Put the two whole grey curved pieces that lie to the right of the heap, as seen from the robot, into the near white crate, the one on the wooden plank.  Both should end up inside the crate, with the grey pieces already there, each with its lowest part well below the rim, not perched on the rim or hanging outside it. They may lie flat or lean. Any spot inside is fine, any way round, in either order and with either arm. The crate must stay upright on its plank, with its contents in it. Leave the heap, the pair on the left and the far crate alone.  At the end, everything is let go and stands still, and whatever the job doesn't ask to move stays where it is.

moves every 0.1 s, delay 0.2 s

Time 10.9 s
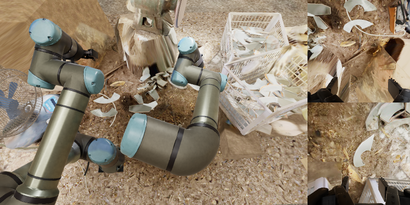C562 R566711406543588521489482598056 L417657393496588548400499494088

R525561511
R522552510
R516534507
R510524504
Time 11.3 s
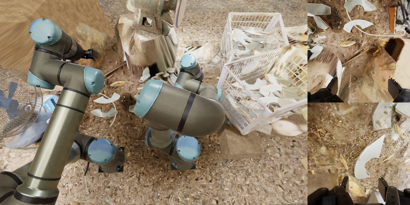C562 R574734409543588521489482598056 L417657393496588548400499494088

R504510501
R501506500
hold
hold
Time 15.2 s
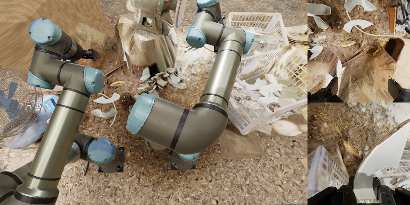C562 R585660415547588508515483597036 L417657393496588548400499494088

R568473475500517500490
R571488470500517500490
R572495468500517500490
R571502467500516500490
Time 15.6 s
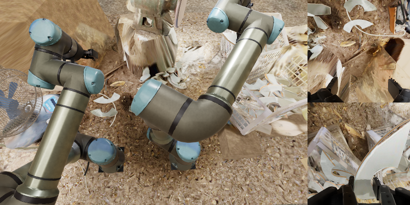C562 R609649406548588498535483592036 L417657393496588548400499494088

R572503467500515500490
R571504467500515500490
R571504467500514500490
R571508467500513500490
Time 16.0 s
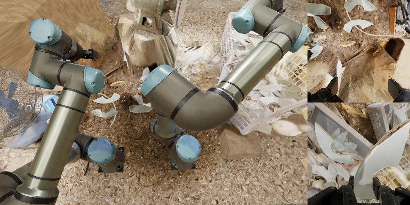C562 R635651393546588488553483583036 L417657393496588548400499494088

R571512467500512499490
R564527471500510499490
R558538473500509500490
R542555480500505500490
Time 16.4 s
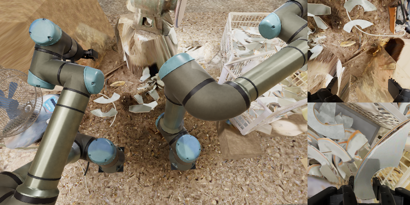C562 R660655381544588481565483574036 L417657393496588548400499494088

R530562486
R513560494
R506552496
R501538499
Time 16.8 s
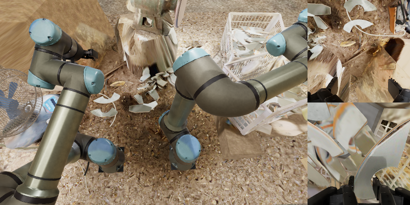C562 R672676375544588479568483571036 L417657393496588548400499494088

R500529499
R501518500
R500515500
R500507500
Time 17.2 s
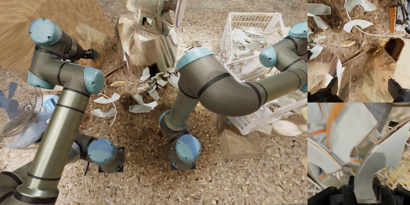C562 R672688375544588479568483571036 L417657393496588548400499494088

R500503499
hold
hold
hold
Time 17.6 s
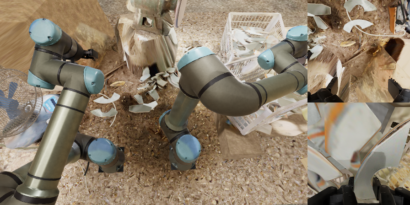C562 R672690375544588479568483571036 L417657393496588548400499494088

hold
R500499500500500500520
R500499500500500500520
R500492500500500500520
R500486500500500500513
R500467500
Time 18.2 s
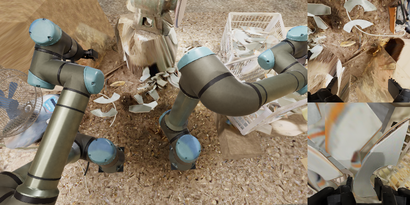C562 R672690375543588479568483571055 L417657393496588548400499494088

R500454500
R500437500
R500431500
R500435500
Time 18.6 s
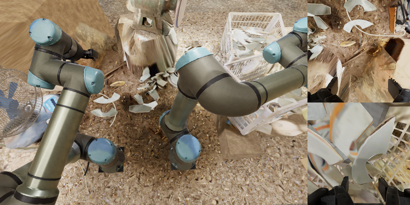C562 R672675375543588479568483571056 L417657393496588548400499494088

R501445500
R500464500
R501475500
R500491500
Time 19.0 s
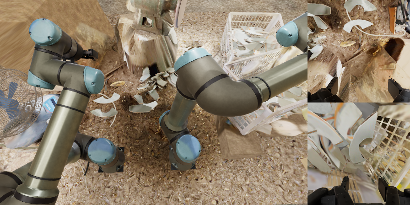C562 R672654375543588479568483571056 L417657393496588548400499494088

R501496500
R500500500
hold
hold
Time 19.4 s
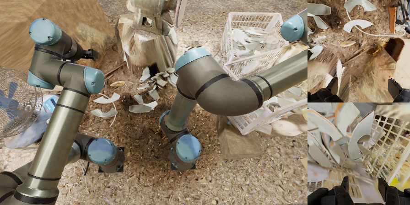C562 R672652375543588479568483571056 L417657393496588548400499494088

hold
hold
hold
hold
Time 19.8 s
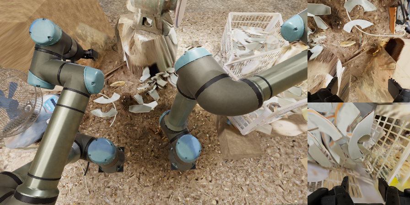C562 R672652375543588479568483571056 L417657393496588548400499494088

hold
hold
hold
hold
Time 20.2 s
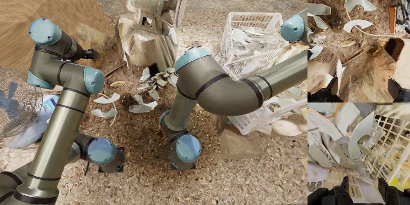C562 R672652375543588479568483571056 L417657393496588548400499494088

hold
hold
hold
hold
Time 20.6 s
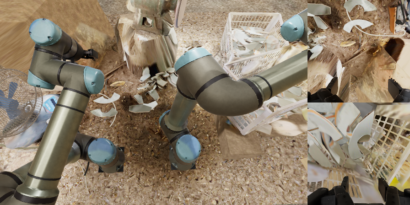C562 R672652375543588479568483571056 L417657393496588548400499494088

done
